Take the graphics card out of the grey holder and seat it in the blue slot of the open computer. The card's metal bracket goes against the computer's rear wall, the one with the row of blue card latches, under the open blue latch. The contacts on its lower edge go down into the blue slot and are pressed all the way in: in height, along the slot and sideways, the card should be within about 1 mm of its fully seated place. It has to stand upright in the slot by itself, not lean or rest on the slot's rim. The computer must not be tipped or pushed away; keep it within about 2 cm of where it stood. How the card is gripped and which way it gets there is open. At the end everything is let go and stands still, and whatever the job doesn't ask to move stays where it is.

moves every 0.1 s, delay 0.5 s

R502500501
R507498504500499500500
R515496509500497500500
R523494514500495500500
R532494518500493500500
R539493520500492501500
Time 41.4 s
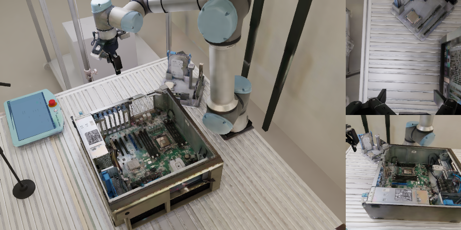C547 R435734538503600500549499413089

R545493521500491501500
R550493520500490501500
R554495519500489500500
R558497516501488500500
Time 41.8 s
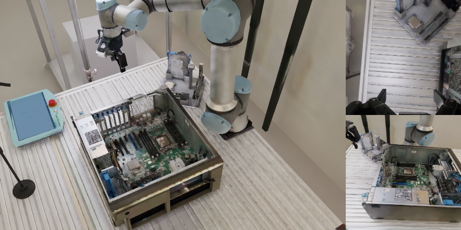C547 R441733542503600500553499415089

R560500513501487500500
R561503509501487500500
R561506506500487500500
R559509502500487500500
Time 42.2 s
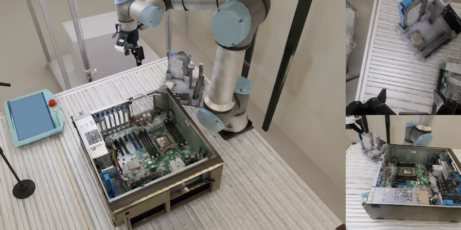C547 R456732548502600500561499421089

R557511499501486500500
R553514495501486500500
R550517492501486499500
R546519491500487499500
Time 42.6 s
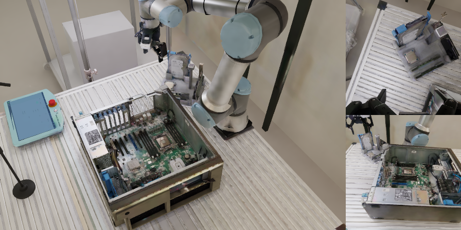C547 R480732553502600501575499433089

R541521490501488499500
R536521489501489500500
R531522489501489499500
R527520490500490499500
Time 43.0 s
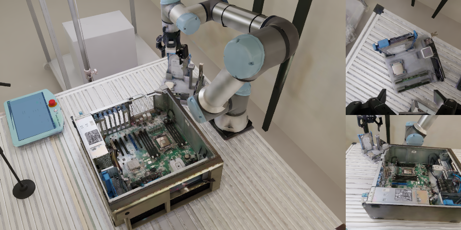C547 R501736552502600502585500448089

R523520491500491499500
R518517492500493500500
R514514494500494500500
R509510495500496500500
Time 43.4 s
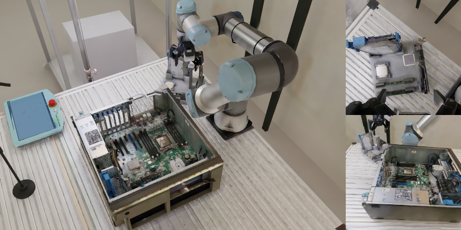C547 R515744548502600504592499461089

R506507497
R502503498
hold
hold
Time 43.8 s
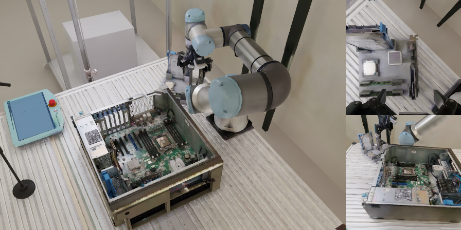C547 R523751546503600504596498471089

hold
hold
R501505502500499500460
R503511504500499500460
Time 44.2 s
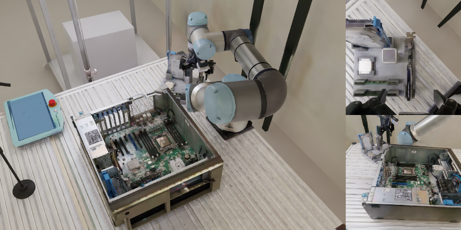C547 R526753544503600504597498474089

R504516506500499500460
R503514505500499500473
R503514505500499499488
R503514505
R504516505
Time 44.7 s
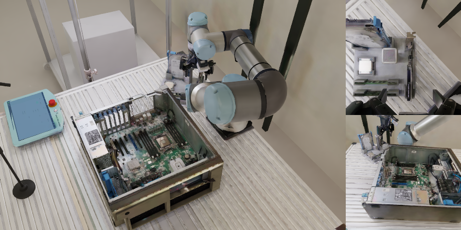C547 R526754544503600504597498475087

R504514505
R503515503
R501516501
R500511499
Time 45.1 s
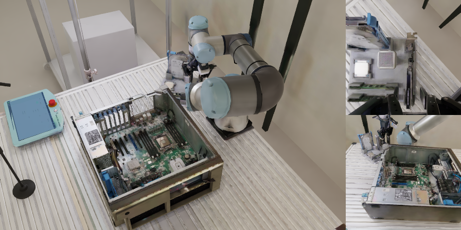C547 R527759546503600504597498476044

R500510500
R500510500
R500512500
R500510499
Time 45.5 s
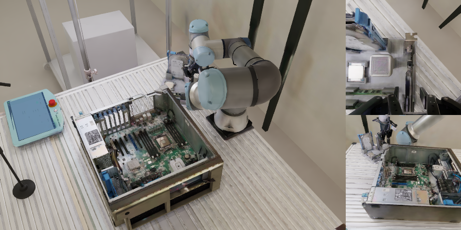C547 R528764548504600504597497476044

R500507500
R500506500
R500504500
R501503499
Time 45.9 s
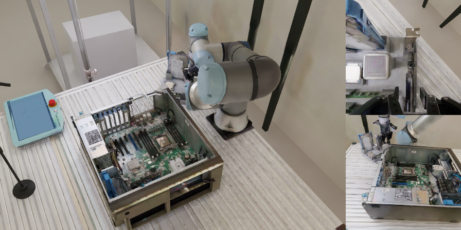C547 R528768548504600504597497476044

R500502499500499500460
R500501500500499500460
R500501500500500500460
R500500500500500500474
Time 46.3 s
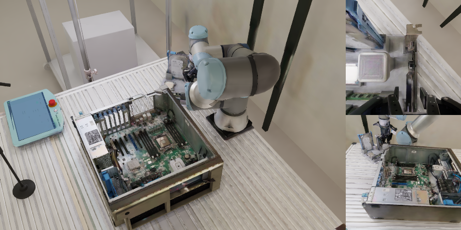C547 R528771548504600504597497476044

R500500500500500500486
R500500500500500500486
R501500500500500500486
hold
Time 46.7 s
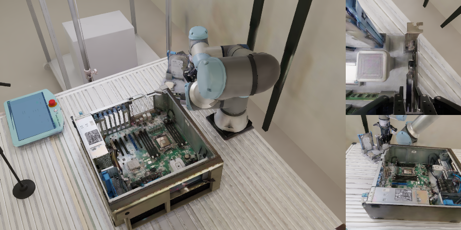C547 R528772548504600504597497477027

hold
hold
hold
R500498500
R500495500
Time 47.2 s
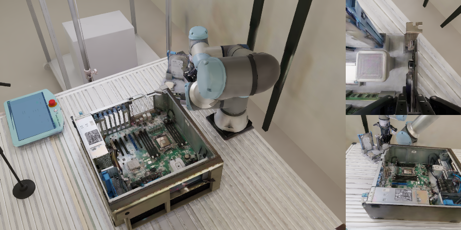C547 R528771548504600504597497477015

R500490500
R500486501
R500484501
R499483502
R499483501
R500483501
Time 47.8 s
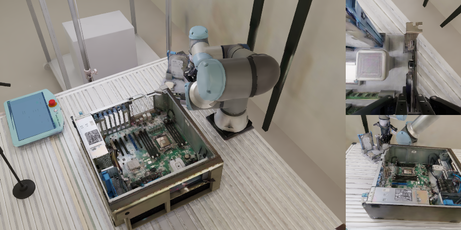C547 R528771547504600504597497477015

R500483501
R500483502
R500483501
R500484501
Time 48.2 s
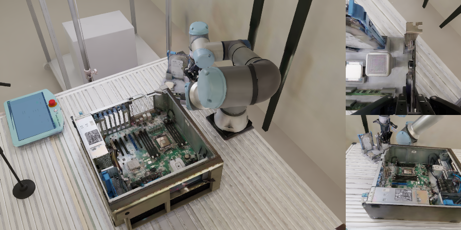C547 R528765548504600504597497477015

R500483501
R500483501
R500482501
R500484501
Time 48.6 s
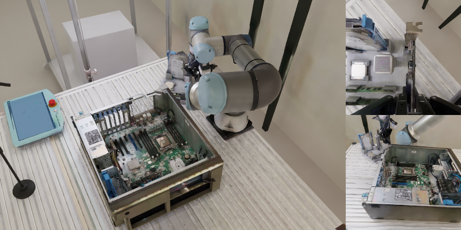C547 R528760548504600504597497477015

R500489501
R500495501
hold
hold
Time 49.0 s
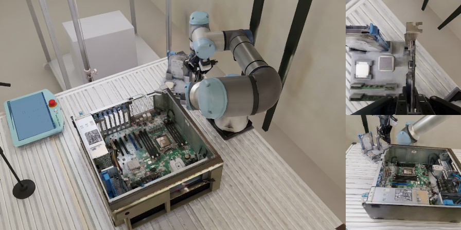C547 R528754548504600504597497477015

hold
hold
hold
hold
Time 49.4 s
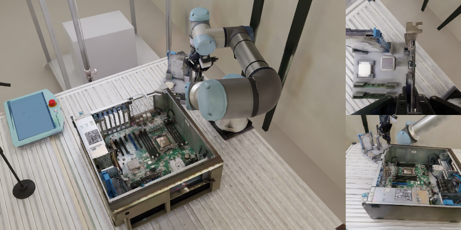C547 R528751548504600504597497477015

hold
R498493498
R492474493
R487451485
R485437477
R488440473
R492457478
R497480489
R500495497
hold
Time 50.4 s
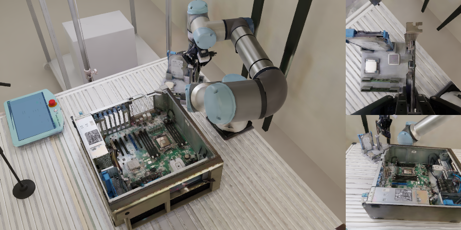C547 R525739545504600504597498477015

hold
hold
R498500499
R493498498500498501490
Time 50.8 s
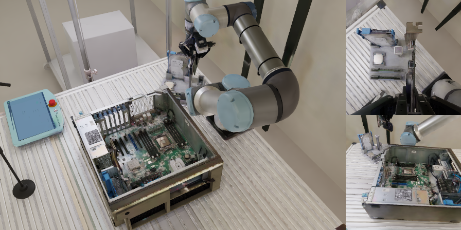C547 R522725538504600504597498477015

R486495498500496501490
R478492496500493501490
R469491494500491501490
R462491489499489501490
R455491484499487501490
R449491477499486501490
R444492469500485501490
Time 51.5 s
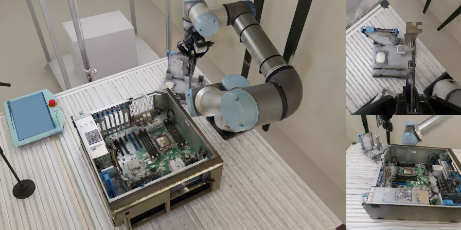C547 R519724538503600504598498480015

R441494460499485501490
R441496450499484501490
R443499441498484501490
R447501432498484501490
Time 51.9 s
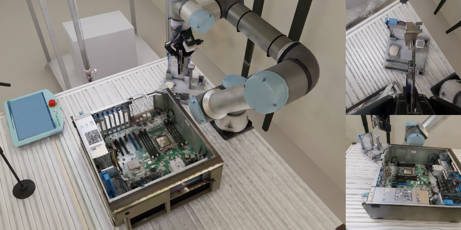C547 R505721533501600504600499494015

R452504426498485501490
R460505421499486501490
R468507420499487500490
R477508423499488500490
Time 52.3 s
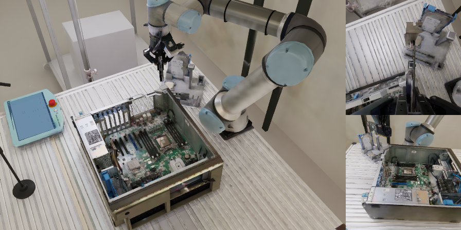C547 R486719521499600503599500511015

R484509431498490500490
R491508441499492500490
R495506454499494500490
R497504471500496500490
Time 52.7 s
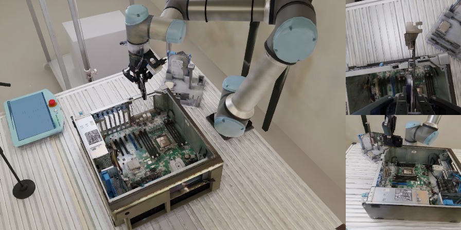C547 R467720491498600501595502533015

R498502488
R499500497
hold
hold
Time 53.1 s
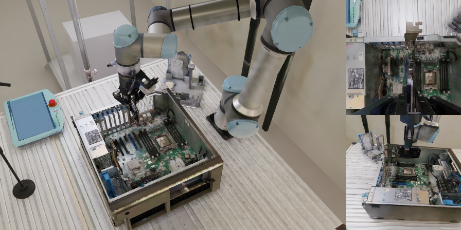C547 R461723467498600499590503544015

hold
R497510501
R490535504
R485567508
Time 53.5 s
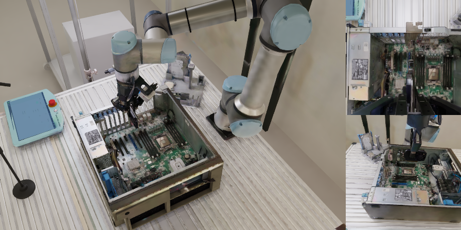C547 R460724462498600498589503546015

R487589512
R495593514
R502581513
R505555509
R504526504
R502507501
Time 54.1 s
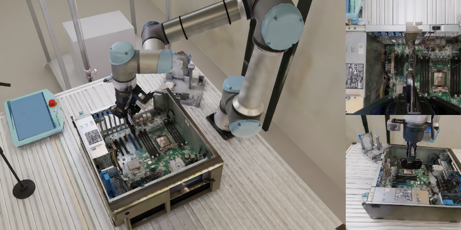C547 R457738464497600499589503546015

hold
hold
hold
R500501502
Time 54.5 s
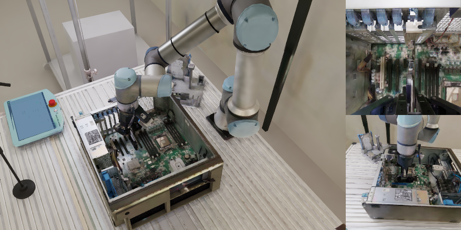C547 R456764468498600499589503546015

R499501503
R498501503
R498502503
R498502503
R498501503
R499501502
R499502502
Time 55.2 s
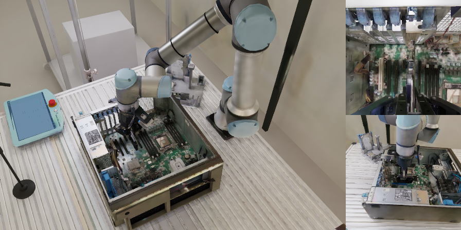C547 R456765468498600499589503546015

R499503501
R500504500
R500503500
R501503500
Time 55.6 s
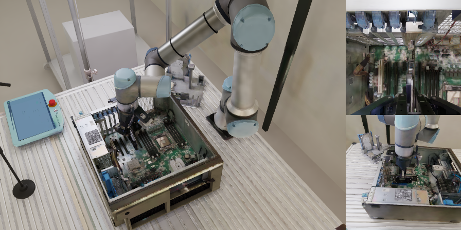C547 R456766469498600499589503546015

R500503500
R500503500
R500503500
R500502500
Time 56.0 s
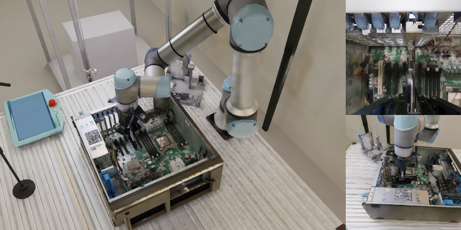C547 R456766470498600499589503546015

R500503500
R500503500
R500504500
R500504500
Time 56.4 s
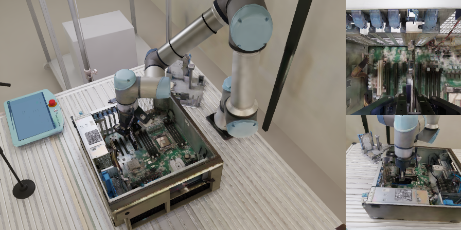C547 R456767470498600499589503546015

R500504500
R500502500
hold
hold
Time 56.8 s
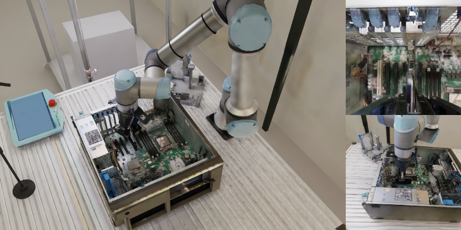C547 R456768470498600499589503546015

hold
hold
R500501500500500500530
R500500500500500500530
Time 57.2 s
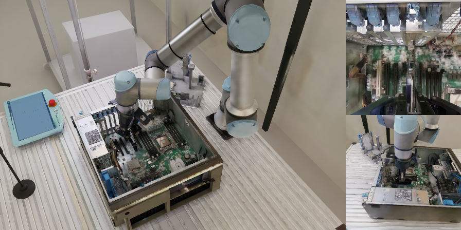C547 R456769470498600498589503546015

R500500500500500500530
R501500500500500500519
R500500500500500500507
hold
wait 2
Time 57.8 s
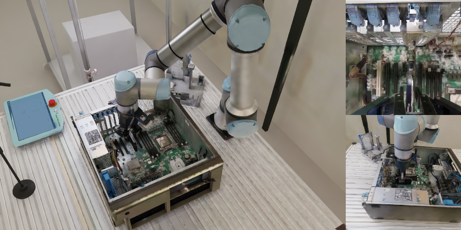C547 R456769470498600498589503546025

R498493500
R495472500
R492445500
R494423500
R500417500
R506424500
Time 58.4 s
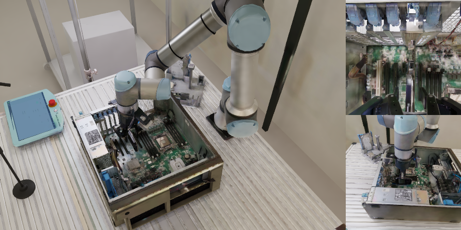C547 R456769470498600498589502546044

R507447500
R504475500
R501493500
hold
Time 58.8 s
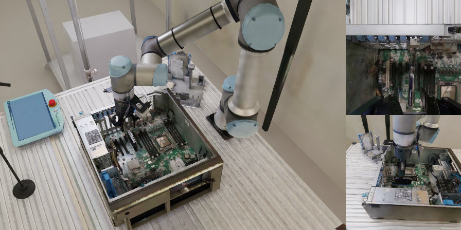C547 R454749470498600498589502546044

hold
hold
hold
hold
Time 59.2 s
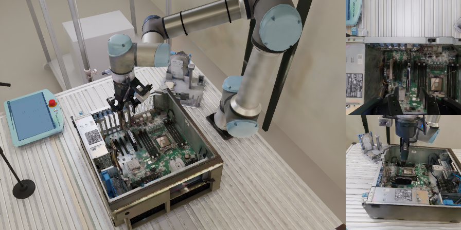C547 R456732470498600498589502546044

hold
hold
hold
hold
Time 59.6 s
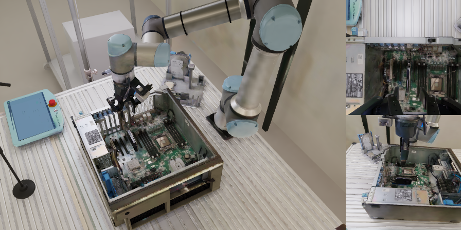C547 R456732470498600498589502546044

hold
hold
hold
hold
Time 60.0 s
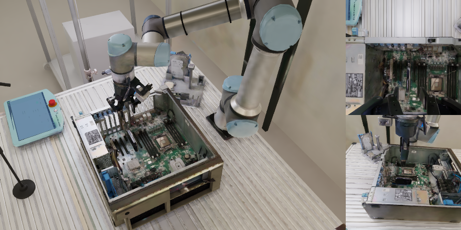C547 R456731470498600498589503546044

done
